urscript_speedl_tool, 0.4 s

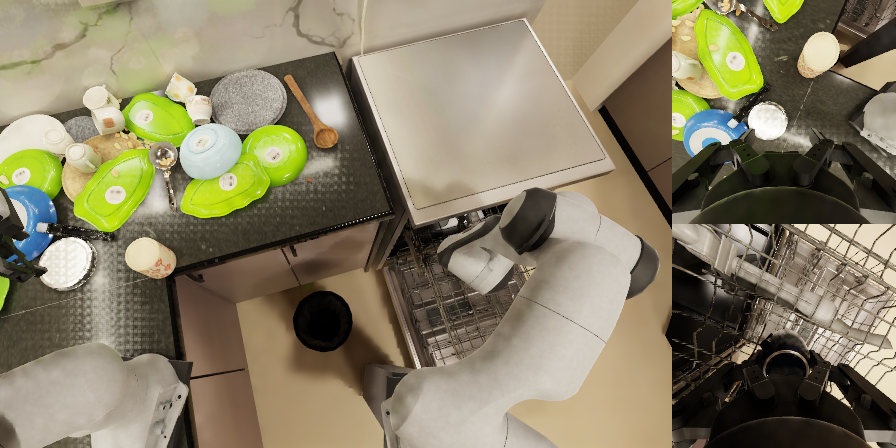R 437 1188 263, 0 100 0, 66 0 -75, 71. L -611 716 189, 1 100 1, 61 1 -80, 85. Camera 901, 0 94 33, 100 0 0

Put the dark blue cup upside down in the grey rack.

speedl(in_tool([0.003, 0.001, 0.001, 0.00, 0.00, 0.00]), a=5) # right
rq_move(162) # right
speedl(in_tool([0.000, 0.000, 0.000, 0.00, 0.00, 0.00]), a=5) # left
rq_move(0) # left
